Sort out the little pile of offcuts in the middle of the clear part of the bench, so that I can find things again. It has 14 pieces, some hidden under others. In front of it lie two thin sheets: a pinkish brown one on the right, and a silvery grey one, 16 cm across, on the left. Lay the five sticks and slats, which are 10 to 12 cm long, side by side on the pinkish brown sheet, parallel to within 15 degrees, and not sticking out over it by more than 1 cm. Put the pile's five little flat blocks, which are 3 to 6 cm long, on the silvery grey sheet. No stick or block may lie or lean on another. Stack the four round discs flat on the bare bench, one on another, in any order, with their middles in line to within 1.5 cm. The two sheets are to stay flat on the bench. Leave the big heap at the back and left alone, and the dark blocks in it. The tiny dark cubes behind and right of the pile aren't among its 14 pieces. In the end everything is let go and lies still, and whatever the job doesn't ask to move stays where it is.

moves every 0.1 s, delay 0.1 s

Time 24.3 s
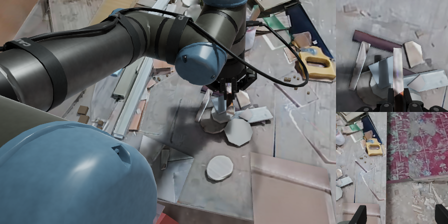C560 R597588301509588546597502476088 L521671352507600496599492492015

L550500438502501502490
L551500437501501502490
L553501434501501503490
L552501434501500503490
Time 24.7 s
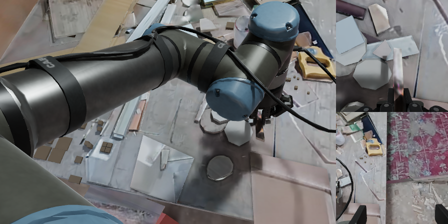C560 R597588301509588546597502476088 L540671328505600498599495490015

L553501434501500503490
L552502435501500502490
L552508436501501502490
L551514437501501502490
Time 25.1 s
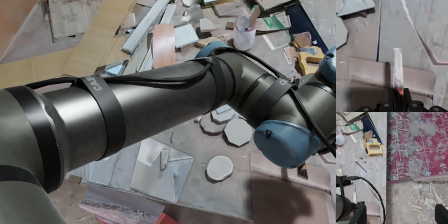C560 R597588301509588546597502476088 L557671307502600499599498490015

L538527453
L526535468501500502490
L510539487
L504537493
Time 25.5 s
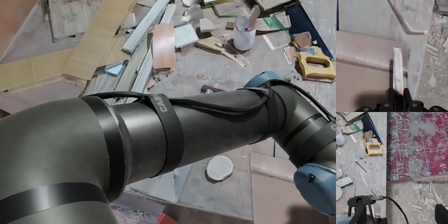C560 R597588301509588546597502476088 L570680292500600500599500489015

L500528499
L499522499
L499512499
L499509499
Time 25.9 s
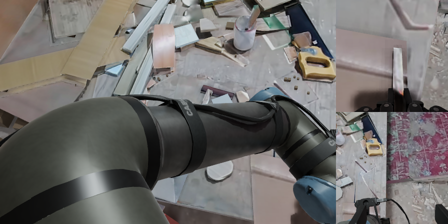C560 R597588301509588546597502476088 L570689291500600500599500489015

L500504500500499500514
L500503499500499500507
L499501499500500500507
hold
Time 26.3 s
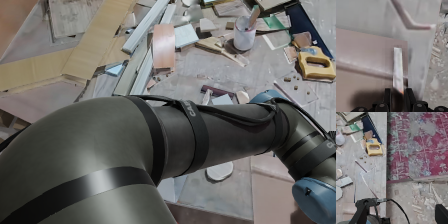C560 R597588301509588546597502476088 L570690291500600500599500489023

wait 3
L500496500
L500491500
L498472502499499500500
L496457505
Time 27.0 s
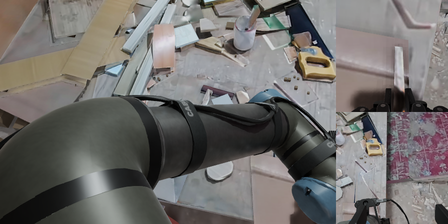C560 R597588301509588546597502476088 L570687290500600500599500489022

L482447523499495499514
L468449538499493499514
L453465555499489498527
L447481559499489499515
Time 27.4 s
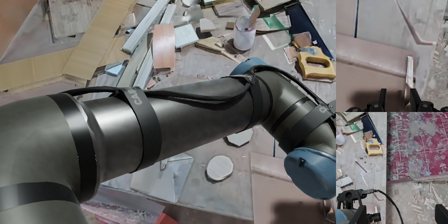C560 R597588301509588546597502476088 L562671300501600499600499495035

L444496563498488499530
L445497564498488498518
L444500564498488498516
L444500564499488498500
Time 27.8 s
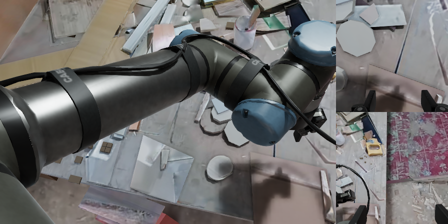C560 R597588301509588546597502476088 L543668322503600497599497510065

L444500563499488498500
L445500562498488498500
L455499551499490498500
L466500540499492499500
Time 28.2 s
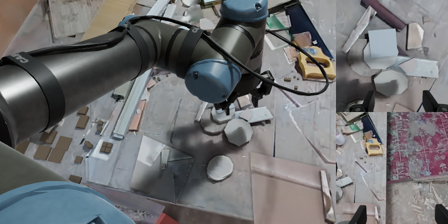C560 R597588301509588546597502476088 L523668344506600496597495525066

L483501520500496499500
L492501510
hold
hold
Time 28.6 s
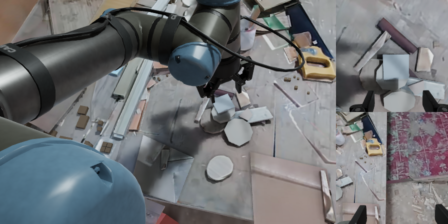C560 R597588301509588546597502476088 L517668352507600497595494530066

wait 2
L499502503
L498504506
L497517512499500500500
L497527516
L499536512
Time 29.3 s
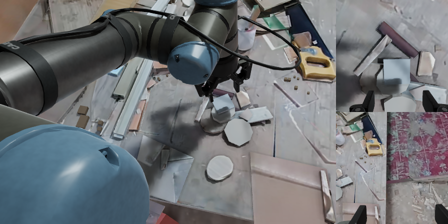C560 R597588301509588546597502476088 L516673355507600496595494530066

L501537505
L502531499
L502524498
L502513499
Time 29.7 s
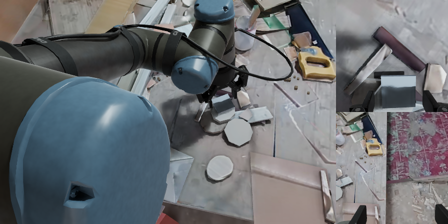C560 R597588301509588546597502476088 L516683357507600496595494530066

L501509499
L501504499499500500493
L501502499499500500493
L500501499499500500474
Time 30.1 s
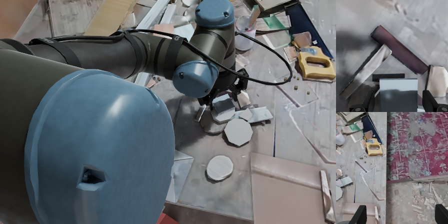C560 R597588301509588546597502476088 L516686356507600495595494530063

L500500500500500500481
L500500500500500500482
L500500500500500500492
L500491500500500500492
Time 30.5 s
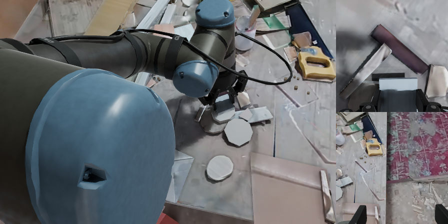C560 R597588301509588546597502476088 L516686356507600495595494530049

L500482500500500500492
L500471501
L500466501
L500473501
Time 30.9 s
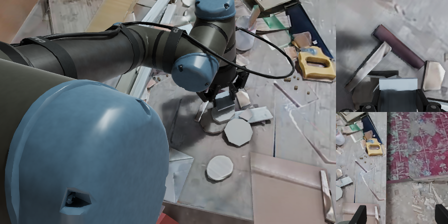C560 R597588301509588546597502476088 L516680356507600495595495530049

L500482501
L500493501
L500495501
hold
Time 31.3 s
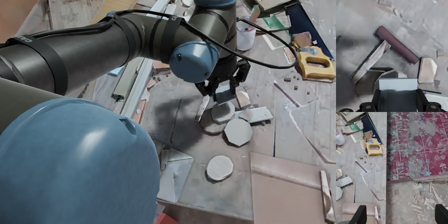C560 R597588301509588546597502476088 L516674356507600495595495530049

hold
L495499496501497500490
L490499491501494501490
L470500473501484501490
L455500460501476502490
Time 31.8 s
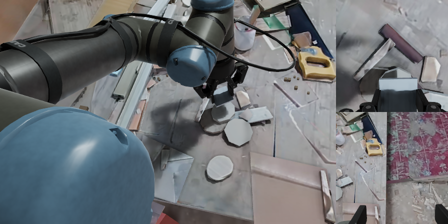C560 R597588301509588546597502476088 L514674354507600496594495534049

L441500448501469502490
L440499446501468503490
L437500444500467503490
L437500444500467503490
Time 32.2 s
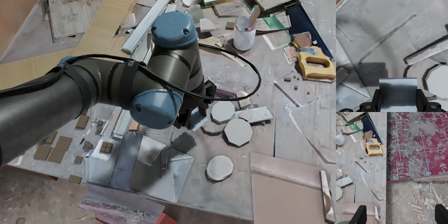C560 R597588301509588546597502476088 L494674336505600499576497565049

L437505444500467503490
L437510444500467503490
L445522451499471503490
L453530458499475502490
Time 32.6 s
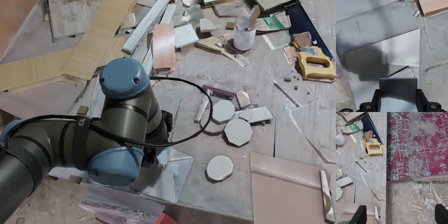C560 R597588301509588546597502476088 L471676316502600500544499590049

L473535475500485501490
L487533488500492501490
L498527498
L499521498
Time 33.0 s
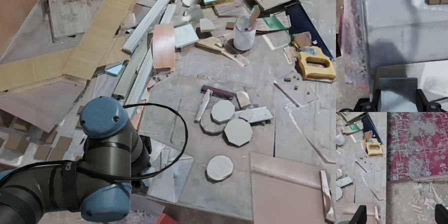C560 R597588301509588546597502476088 L462687307500600500528500596049

L500512499
L500507499
L500503499500500500514
L500502499500500500507
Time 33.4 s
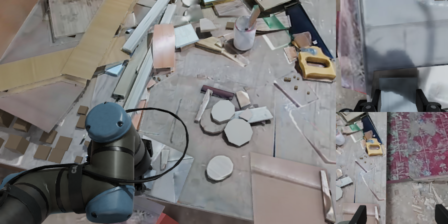C560 R597588301509588546597502476088 L461691307500600500528500596049

L500501499500500500507
hold
hold
hold
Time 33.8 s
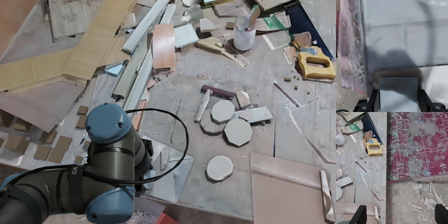C560 R597588301509588546597502476088 L461692307500600500528500596056

hold
L500495500
L500491500
L503472503
L505458505500502500500
L524450519501509499514
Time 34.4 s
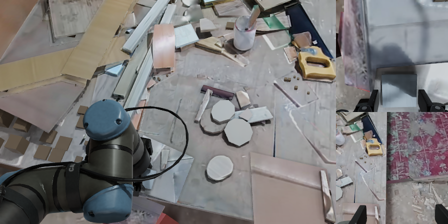C560 R597588301509588546597502476088 L462686307500600499528501596056

L540455529501515498514
L560472542500521497528
L565486545500523497516
L570499548499525497515
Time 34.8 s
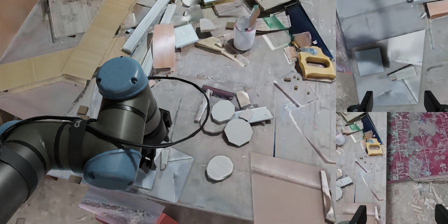C560 R597588301509588546597502476088 L477672318502600500546499589076

L569499549500525497500
L569500549499525497500
L569500549499525497500
L559501541499522497500
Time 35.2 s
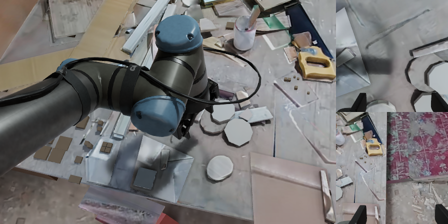C560 R597588301509588546597502476088 L502672336506600498571497571085

L549501534499518498500
L527501518499510499500
L514500509499505499500
L502500500
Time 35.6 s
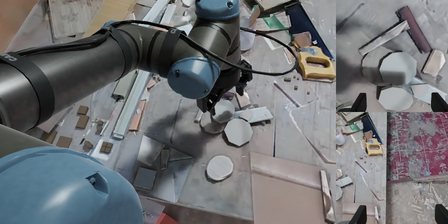C560 R597588301509588546597502476088 L517672347507600496583496555085

hold
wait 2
L499502503
L497505505
L494516510501500499500
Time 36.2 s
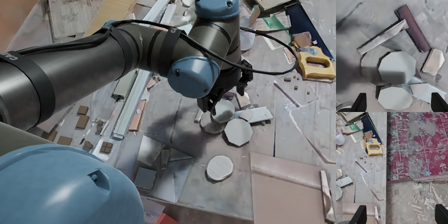C560 R597588301509588546597502476088 L517672347508600495583496555085

L492526513
L495536509501500498500
L499538504
L502531499
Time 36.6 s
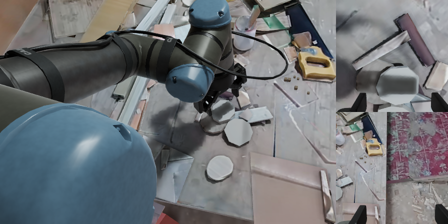C560 R597588301509588546597502476088 L515681351510599497583494555085

L502524499
L501512499
L501508498
L501502499500499500493
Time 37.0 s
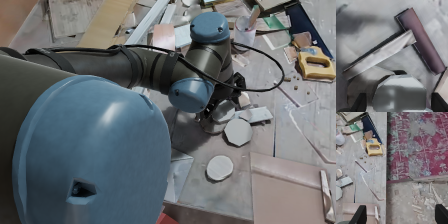C560 R597588301509588546597502476088 L516689351510599497583493555085

L501502499500499500493
L501501499500499500474
L500500499500500500481
L500500499500500500482
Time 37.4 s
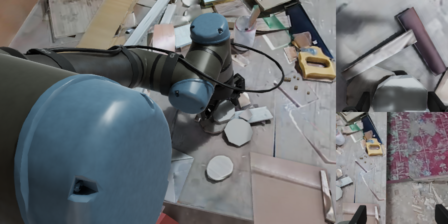C560 R597588301509588546597502476088 L516689351510599497583493555073

L500500499500500500491
L500491499500500500491
L500482499500500500491
L501471500
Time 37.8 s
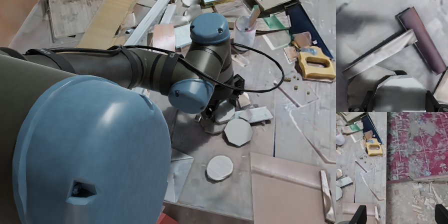C560 R597588301509588546597502476088 L516688351510599497583494555068

L501466501
L501472501
L500482501
L500493501
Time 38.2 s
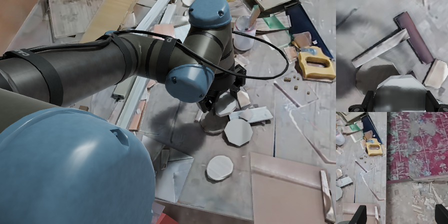C560 R597588301509588546597502476088 L516678351510599497583494555068

L501496501
L501498501
L501498501
hold
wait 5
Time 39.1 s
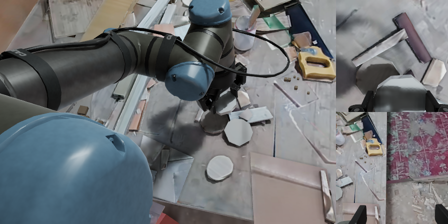C560 R597588301509588546597502476088 L516677351510599497583493555068

L498500493
L497500486500500501490
L493501460501500503490
L491501441501500505490
L488502422502500506490
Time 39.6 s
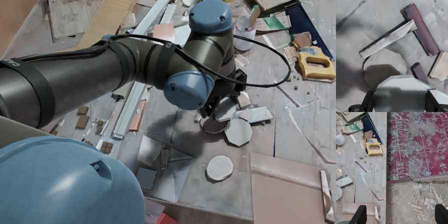C560 R597588301509588546597502476088 L514677339507600498583495555068

L487502421502500506490
L489510434502501505490
L491516450501501504490
L496524475
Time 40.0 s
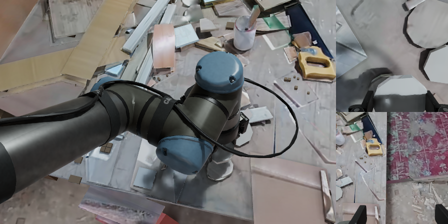C560 R597588301509588546597502476088 L510679317501600500584499555068

L497526488
L499524500
L499520499
L499512500
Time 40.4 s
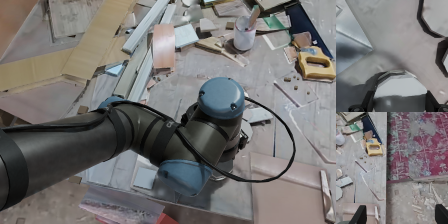C560 R597588301509588546597502476088 L510687312500600500584500554068

L499508499
L499504499500500500514
L499503499500500500507
L499502499500500500507
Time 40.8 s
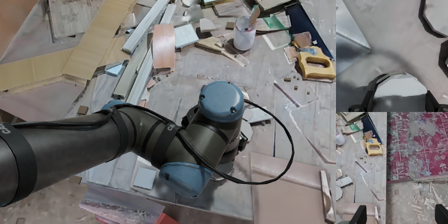C560 R597588301509588546597502476088 L510689312500600500584500554077

hold
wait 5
L500496501
L500491501
L503477503501501501500
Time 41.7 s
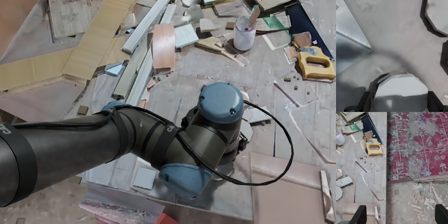C560 R597588301509588546597502476088 L510689312500600500584500554075

L506465505503502501500
L523465519510510505512
L539474530517517507512
L547488536520521508511
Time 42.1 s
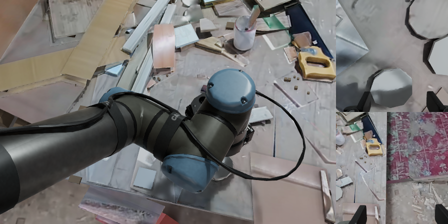C560 R597588301509588546597502476088 L514679316497600507587499549081

L543495533519520506500
L526499520512512504500
L513499509506506502500
hold
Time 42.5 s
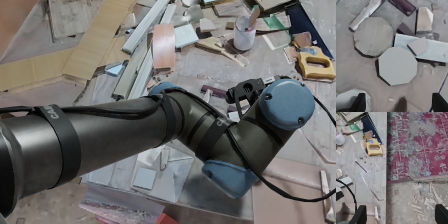C560 R597588301509588546597502476088 L527677326493596528596498529087

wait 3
L500500504
L498501508
L495511517
L493519523
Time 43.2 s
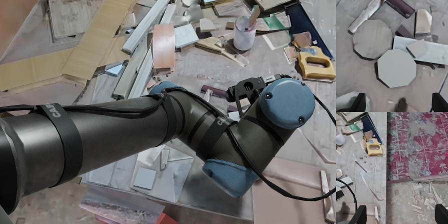C560 R597588301509588546597502476088 L527677328493596529596498529087

L494530522
L495534516
L497530509
L498523506
